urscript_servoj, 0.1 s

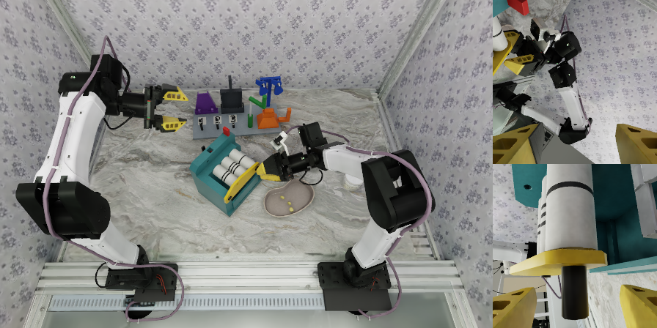R joints 19 101 54 -15 -72 16, 274 -47 133, -16 95 -28, 26 -24 -94, 57. L joints 0 97 102 -77 71 -51, 336 156 353, 13 -94 -31, 56 -19 81, 49. Camera -112 -3 855, 50 1 -86, 0 -100 -1
servoj([0.3233, 1.7686, 0.9383, -0.2582, -1.2519, 0.2811]) # right
rq_move(99) # right
servoj([0.0084, 1.6849, 1.7816, -1.3393, 1.2436, -0.8882]) # left
rq_move(121) # left

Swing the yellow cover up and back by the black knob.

servoj([0.3229, 1.7570, 0.9410, -0.2446, -1.2331, 0.2840]) # right
rq_move(103) # right
rq_move(118) # left
